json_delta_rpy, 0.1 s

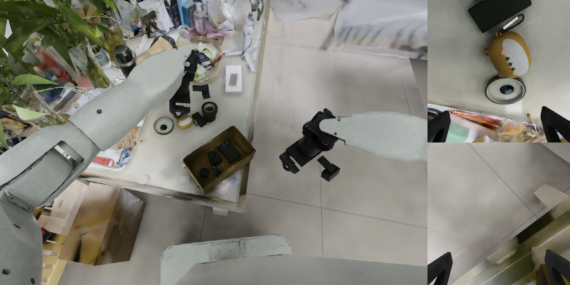R 391 -242 519, 0 0 -100, -50 87 -1, 89. L 632 137 530, -1 24 -97, -100 -3 0, 89. Base. Head -6 63. Camera 162 52 1158, 44 -5 -90, -10 -100 1

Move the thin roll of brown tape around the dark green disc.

{"right": {"grip": 1.00}, "left": {"position": {"x": 0.0, "y": 0.4, "z": 0.0}, "grip": 1.00}, "base": {"forward": -1.4, "left": -3.6, "turn_left": 0.0}}
